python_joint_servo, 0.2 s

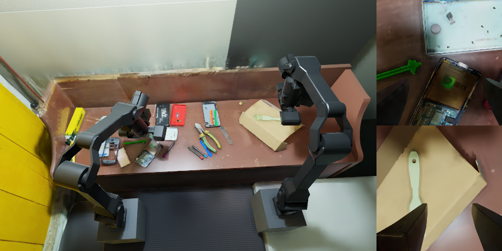R joints -3 102 92 -83 10 99, 312 -355 159, -6 -17 -98, -98 20 2, 41. L joints -18 94 62 -47 4 -6, 302 195 67, 15 -14 -98, -23 -97 10, 67. Camera -138 41 854, 52 -2 -85, -7 -100 -2
right.servo_j([-0.049, 1.779, 1.612, -1.455, 0.174, 1.722])
right.gripper.move(0.041)
left.servo_j([-0.320, 1.641, 1.083, -0.820, 0.077, -0.108])
left.gripper.move(0.067)

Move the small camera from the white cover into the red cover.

right.gripper.move(0.040)
left.servo_j([-0.336, 1.865, 1.321, -0.933, 0.051, -0.341])
